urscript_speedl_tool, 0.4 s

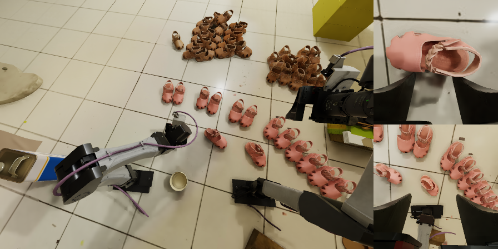R 382 413 177, 7 88 46, 99 -2 -11, 87. L -77 699 185, 12 82 57, 97 2 -23, 69. Camera 728, -4 94 34, 100 4 0

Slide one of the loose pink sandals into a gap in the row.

speedl(in_tool([0.000, 0.000, 0.000, 0.00, 0.00, 0.00]), a=5) # right
rq_move(0) # right
speedl(in_tool([0.021, 0.025, 0.018, 0.37, 0.00, -0.45]), a=5) # left
rq_move(54) # left
